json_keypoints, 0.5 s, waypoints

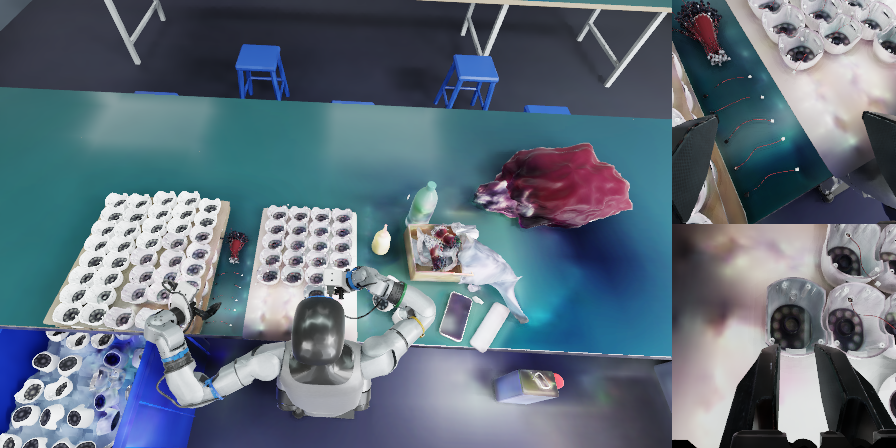R 247 -8 116, 7 64 -76, 99 3 12, 20. L 164 342 209, 71 -40 -59, -45 -89 6, 82. Camera -192 -15 1181, 54 0 -84, 3 -100 3
{"right": {"points": [238.4, -85.1, 207.8, 227.0, -8.5, 113.9, 266.8, -7.2, 118.8]}, "left": {"points": [79.4, 390.3, 279.7, 141.0, 297.1, 212.5, 187.2, 387.6, 206.5]}}

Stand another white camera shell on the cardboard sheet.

{"right": {"points": [274.6, -179.6, 288.7, 253.7, -124.9, 182.1, 288.0, -106.0, 192.8]}, "left": {"points": [79.4, 390.2, 279.8, 141.0, 297.0, 212.5, 187.2, 387.5, 206.5]}}
